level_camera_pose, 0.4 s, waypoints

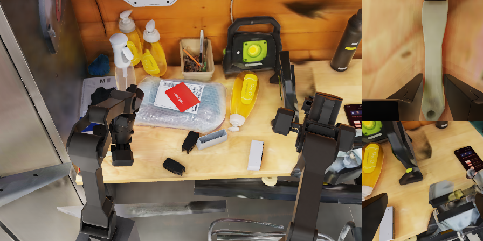R 331 905 599, 25 67 70, 94 0 -33, 86. L -201 1160 665, -23 97 -6, -15 3 99, 18. Camera 1175, 0 83 56, 100 0 0
R583726400525567570594500467086 L450790416477597494485503599018

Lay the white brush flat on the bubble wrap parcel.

L461774412477597494486503599012
